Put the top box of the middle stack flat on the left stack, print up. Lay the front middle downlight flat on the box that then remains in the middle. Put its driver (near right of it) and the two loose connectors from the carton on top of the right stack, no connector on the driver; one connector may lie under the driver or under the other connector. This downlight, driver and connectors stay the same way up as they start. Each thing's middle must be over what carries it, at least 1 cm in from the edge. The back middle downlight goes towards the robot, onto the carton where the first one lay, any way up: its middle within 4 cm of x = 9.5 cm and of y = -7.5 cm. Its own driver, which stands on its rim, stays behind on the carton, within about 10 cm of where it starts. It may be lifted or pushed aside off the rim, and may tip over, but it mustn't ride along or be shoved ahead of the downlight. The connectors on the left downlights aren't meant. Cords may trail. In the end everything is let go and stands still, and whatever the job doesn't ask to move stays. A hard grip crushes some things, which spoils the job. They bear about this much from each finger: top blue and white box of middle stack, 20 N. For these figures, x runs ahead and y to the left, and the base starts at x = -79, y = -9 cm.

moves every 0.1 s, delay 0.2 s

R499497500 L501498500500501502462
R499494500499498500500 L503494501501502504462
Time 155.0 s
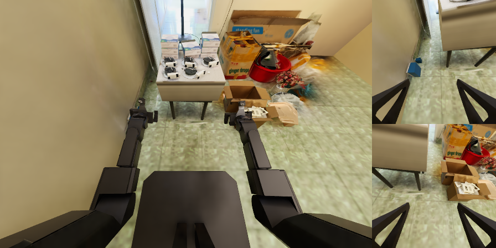C561 R571634346509555583599487498099e576608229 L436631349492554584599515500093e429608232

R498490500498497500500 L504489501501504507476
R499485501498496500500 L507485500501507508500
R499479501498495500500 L509478500502509512500
R499475501498495500500 L510474498502510516500
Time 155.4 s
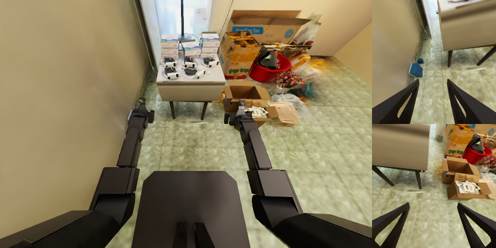C561 R570633345505559580599488503099e577608229 L437628349491553584597524495060e426607232

R498467503498494499500 L514471498502512516500
R497463504498493499500 L513470498502512517500
R497458506499492500500 L512470498503512518500
R497459504498492500500 L513469499503512517500
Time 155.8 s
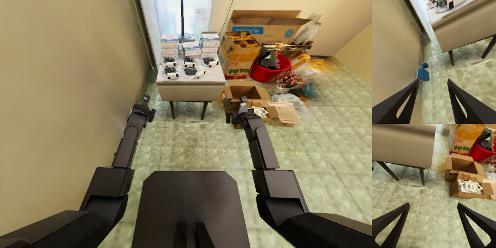C561 R568624343498566575599490512099e582606231 L440619348491551586587546482060e419605233

R498459504498492499500 L514469499503512517500
R498459504498492499500 L513465501504512517500
R499459504498493499500 L513465501503513517500
R499460503498493499500 L513466500503512517500
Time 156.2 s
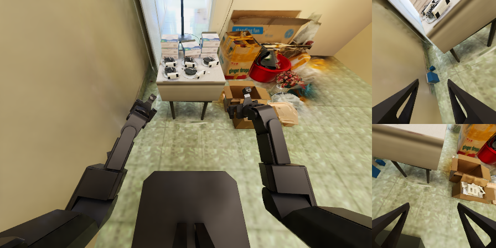C561 R566612343489572569597492524099e587603237 L444610346493549587570565470060e411601236

R498461502498492499500 L512466500504512517500
R499461503497492499500 L514467500504512517500
R500461503497493499500 L512467499503512518500
R499461503498493499500e527477525 L513467499503512517500
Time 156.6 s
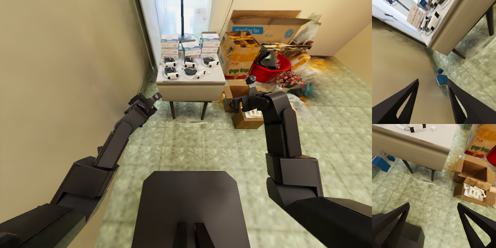C561 R564600342481577561594496534099e593599245 L447600345495546589547580462060e404595242

R497464502498493499500e532473523 L513466499504512517500
R501468500497493496500 L513468499504512517500
R497472501498494499500 L512470498503511516500
R495475502499494500500e527472517 L510471498503510516500
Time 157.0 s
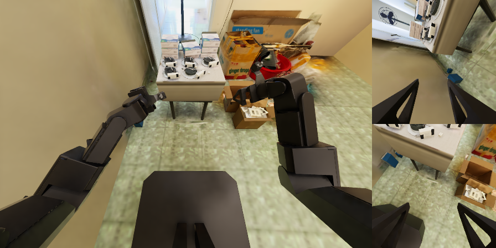C561 R564589341476580555591498542099e601591252 L451591344498544590524588458060e398590249

R500481501499495498500e530470512 L509477499503508511500
R505484501500497496500 L508483499502506507500
R499487500500497499500 L507490498501505505500
R496490499499497500500e516480507 L506490499501504505500
